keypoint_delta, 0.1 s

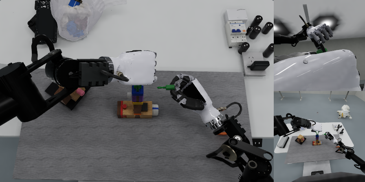R 95 713 286, -72 -69 9, 4 9 100, 13, tips -55 118 183, -63 158 202, -63 120 151, -83 124 141, -103 129 132. L 2 684 307, -1 98 18, 100 0 0, 35, tips 36 110 188, 38 181 198, 43 127 147, 64 131 139, 85 135 132. Camera 977, 0 93 36, 100 0 0

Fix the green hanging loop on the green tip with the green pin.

R478508501515486514513485488t500500500m500500500 L500497501466500501535500501t500500500m500500500
